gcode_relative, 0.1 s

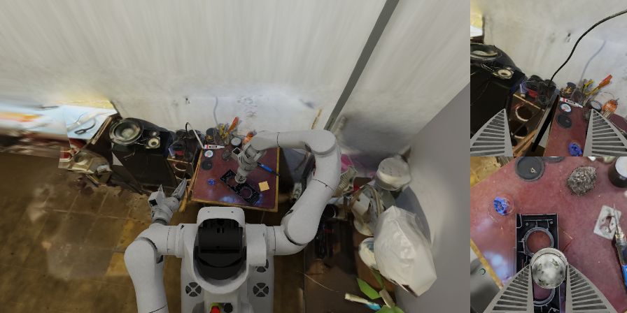R 451 -76 112, 13 13 -98, 73 -69 0, 50. L 344 258 235, 92 -3 -39, 11 -94 33, 116. Camera -187 -36 1349, 53 0 -85, 0 -100 1

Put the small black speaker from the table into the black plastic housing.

T1 G91 G1 X4.8 Y9.9 Z-7.1 A0.0 B0.0 C0.0 S44.3
T2 G91 G1 X0.0 Y0.0 Z0.0 A0.0 B0.0 C0.0 S118.4
